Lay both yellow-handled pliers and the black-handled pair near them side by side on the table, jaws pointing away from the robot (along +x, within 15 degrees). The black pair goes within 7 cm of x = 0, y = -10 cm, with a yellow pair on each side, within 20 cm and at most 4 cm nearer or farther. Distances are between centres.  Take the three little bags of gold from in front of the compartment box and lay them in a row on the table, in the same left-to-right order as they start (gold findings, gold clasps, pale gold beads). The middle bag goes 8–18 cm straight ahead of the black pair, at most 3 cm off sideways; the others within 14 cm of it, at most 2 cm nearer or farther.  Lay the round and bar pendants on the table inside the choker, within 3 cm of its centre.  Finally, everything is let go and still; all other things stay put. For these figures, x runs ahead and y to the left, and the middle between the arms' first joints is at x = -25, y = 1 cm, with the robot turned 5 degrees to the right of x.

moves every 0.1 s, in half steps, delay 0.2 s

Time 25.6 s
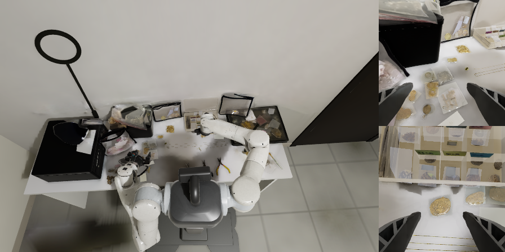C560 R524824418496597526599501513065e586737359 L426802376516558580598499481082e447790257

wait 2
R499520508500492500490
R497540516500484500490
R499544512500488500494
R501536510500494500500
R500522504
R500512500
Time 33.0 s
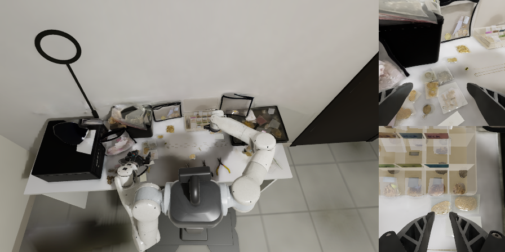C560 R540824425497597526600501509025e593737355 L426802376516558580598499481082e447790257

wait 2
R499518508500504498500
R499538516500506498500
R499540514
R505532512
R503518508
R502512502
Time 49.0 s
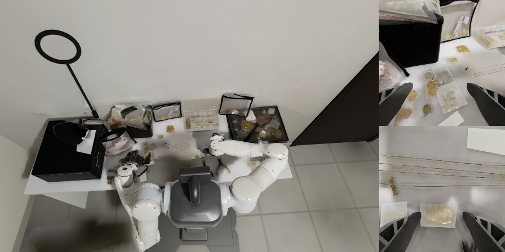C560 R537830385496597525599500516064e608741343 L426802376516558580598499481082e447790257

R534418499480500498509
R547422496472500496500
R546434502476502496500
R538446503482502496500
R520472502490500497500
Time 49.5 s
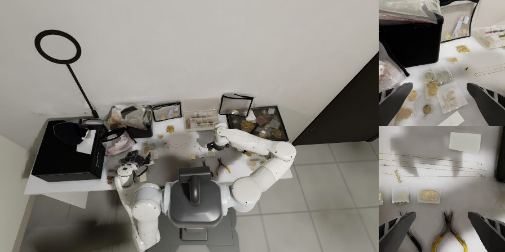C560 R545812383498600506599501516080e611732341 L426802376516558580598499481082e447790257

R505492507
hold
hold
hold
hold
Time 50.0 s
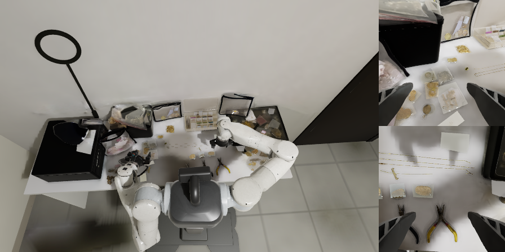C560 R548807383499600500599500515080e612729341 L426802376516558580598499481082e447790257

Le477488486
Le452476474
L500504498e443468469
Le438464470
Le432458470
L500506496
L500506496
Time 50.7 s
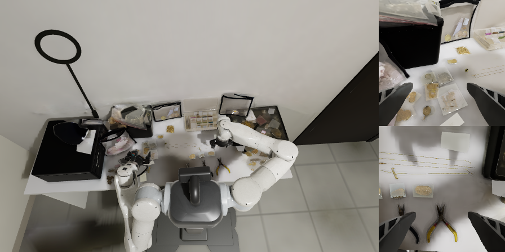C560 R548807383500600500599500516080e612729341 L426801377516557580598499481082e438785252

L500502500
hold
hold
hold
hold
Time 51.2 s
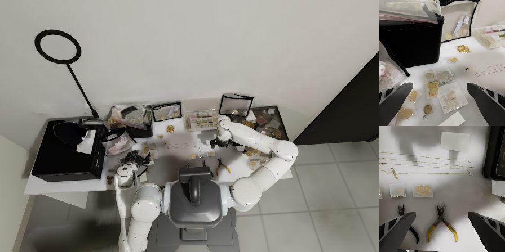C560 R548807383500600500599500516080e612729341 L426802376516558580598500481082e434782250

hold
hold
hold
hold
L498502500478506504460
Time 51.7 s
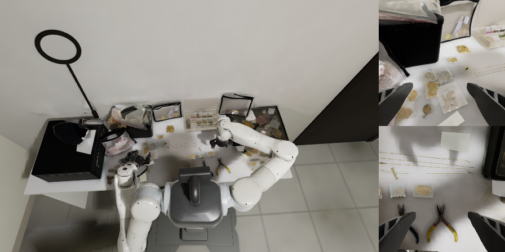C560 R548807383500600500599500516080e612729341 L426802376516558580598499481082e431780250

L494504499453512510460
L489496507440516517473
L486518495420520523493e246202668
L483528490401524531500e294152737
L475532488388526538500e377096804
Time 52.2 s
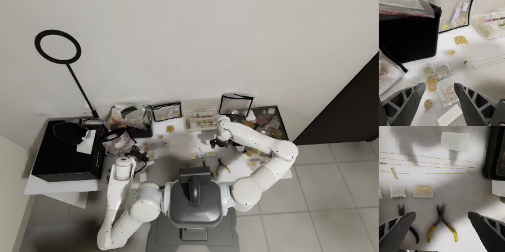C560 R548807383500600500599500516080e612729341 L426801378519572567597498475043e409766260

L465536489390524544500e465118822
L448534493397520551500e546174817
L438554501424514545500e579274760
L447574509453514532500e587374698
L457586508478512518500e562460620
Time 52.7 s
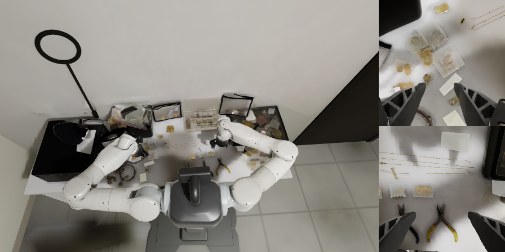C560 R548807383500600500599500516080e612729341 L424809375512598515591495460043e388718296

L464582495493506505500
L482544494
L494512495e505500508
Le505492507
hold
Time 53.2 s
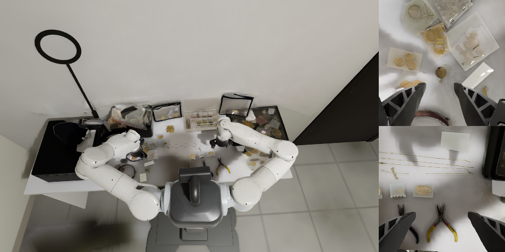C560 R548807383500600500599500516080e612729341 L416825375502600499589498454043e398706321

hold
hold
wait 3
L505518508500496500489
L511534517500492500489
L507536513500494502494
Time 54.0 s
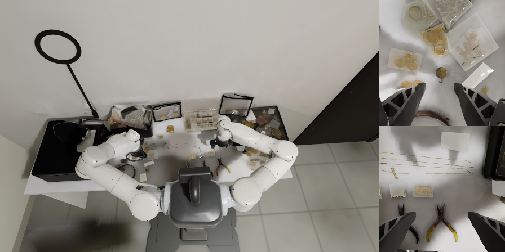C560 R548807383500600500599500516080e612729341 L417825376502600499589498454041e399706323

L501530506e517506530
L498520502e516500522
L494512499
L496508500
L498506500
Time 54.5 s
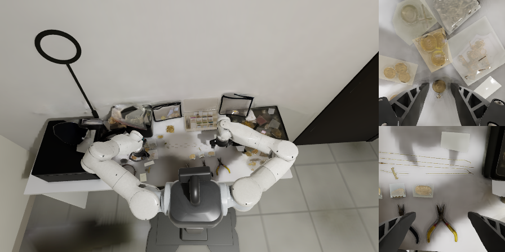C560 R548807383500600500599500516080e612729341 L418832378502600500590498457033e403708329

L500506500
L500506500
L498504500
L498504498e507496507
L498504498e507496507
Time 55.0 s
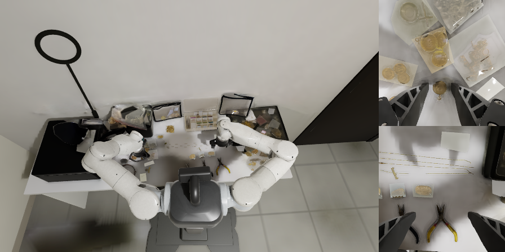C560 R548807383500600500599500516080e612729341 L418833378502600500590498457033e403708329

L498504498
L498504498
L498504498
L498504498
L498504498
L498504498
L498504498
L498504498
L498504498
L498504498
L498504498
L498502498
L498502498500500500476
L498502498500500500476
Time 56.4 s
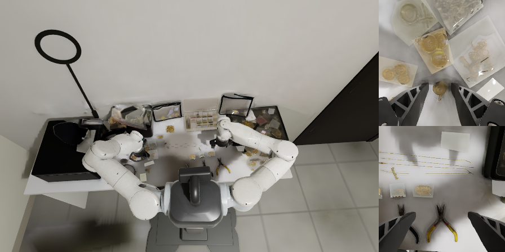C560 R548807383500600500599500516080e612729341 L418833378502600500590498457033e404708330

L496502496498500500486
L498502496498500500490
L498502496498500500490
L498502496500500502490
L498502496
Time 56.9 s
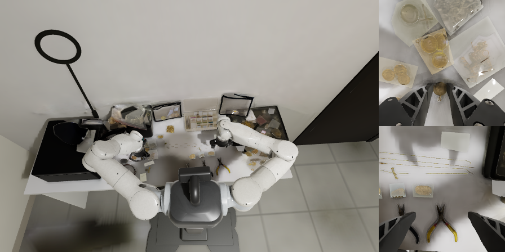C560 R548807383500600500599500516080e612729341 L418833378502600500590498457019e404708330

L498502496
L498502496
L498502496
L498502496
L498502496
L498502496
L498502496
L498502496
L498502496
L498502496
L498502496
L498502496
L496482496
L495462493
L487454491500508498490
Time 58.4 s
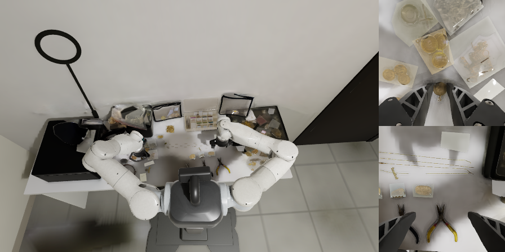C560 R548807383500600500599500516080e612729341 L418832378501600500590499457019e404707329

L476460480500516498490
L453476460500524500490
L440486449500532500490e481474448
L435494440500534498490
L433496440502536498490
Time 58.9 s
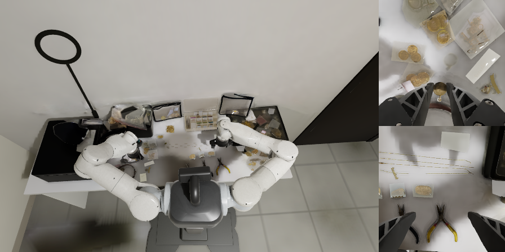C560 R548807383500600500599500516080e612729341 L410825371501600499583499444019e400701321

L442498449500530498490
L455498460500524498490
L476498482502512500490
L492498495
L502496504
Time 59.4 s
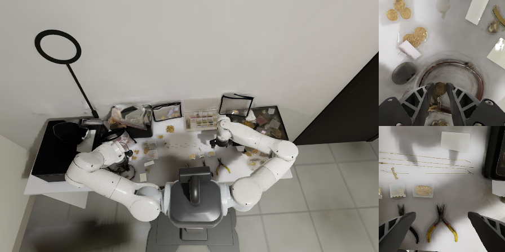C560 R548807383500600500599500516080e612729341 L396825358501600499565498424019e397697311

L500496504
L500498504
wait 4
L502518500500498500490
L502536498500494500490
L503536494
L500526498
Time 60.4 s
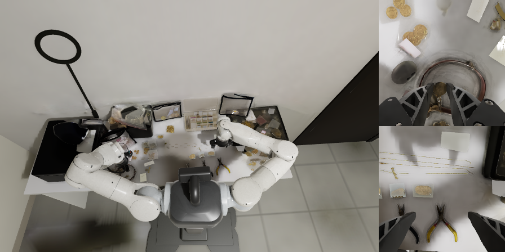C560 R548807383500600500599500516080e612729341 L395827358501600499566499425019e397698311

L500518500
L500514500
L500508500500500500514
L500502500500500500508
hold
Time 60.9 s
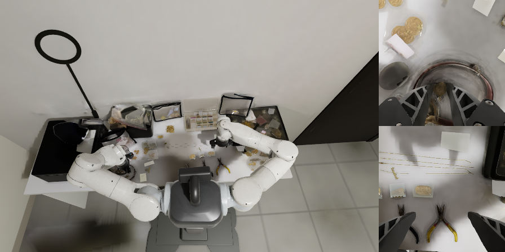C560 R548807383500600500599500516080e612729341 L396832357501600499567498426021e396702313

hold
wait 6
L502476500500498500500
L504452500500496500500
L526450498500480500527
L547460492500464500527
